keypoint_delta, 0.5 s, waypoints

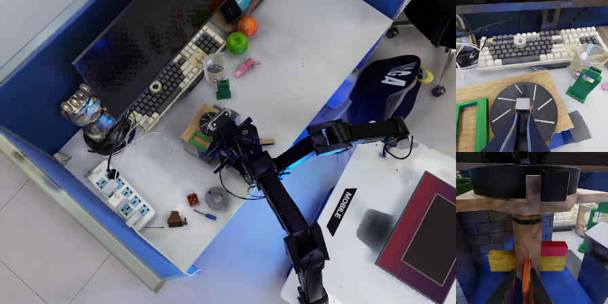R -36 1269 401, -68 1 73, 73 0 68, 15. L -39 1164 409, -60 49 64, 73 -1 68, 11. Camera 1332, 0 96 27, 100 0 0

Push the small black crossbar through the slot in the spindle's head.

R514498484499498501507499506 L514490485496500497503500503
